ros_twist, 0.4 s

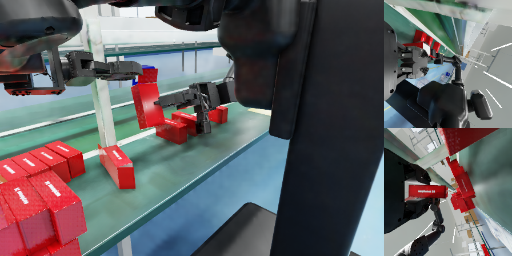R 249 138 168, 9 99 7, -92 5 39, 40. L 233 202 269, -12 -98 -14, -91 5 40, 0. Camera -286 584 375, 60 -70 -38, -76 -65 1

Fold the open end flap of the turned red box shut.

right_twist: {linear: {x: 0.000, y: 0.000, z: 0.000}, angular: {x: 0.00, y: 0.00, z: 0.00}}
right_gripper: {position: 0.000}
left_twist: {linear: {x: -0.033, y: -0.001, z: 0.043}, angular: {x: 0.04, y: -0.02, z: -0.01}}
left_gripper: {position: 0.000}
